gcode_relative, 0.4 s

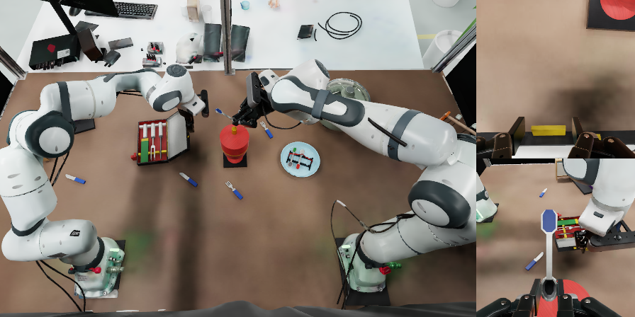R 417 -29 359, -1 71 -71, 100 0 0, 22. L 549 177 123, -1 0 -100, -99 -10 1, 59. Camera -150 -28 1208, 44 -1 -90, -1 -100 0

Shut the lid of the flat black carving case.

T1 G91 G1 X0.0 Y0.0 Z0.0 A0.0 B0.0 C0.0 S0.1
T2 G91 G1 X-0.2 Y0.2 Z0.3 A0.0 B0.1 C0.4 S18.1
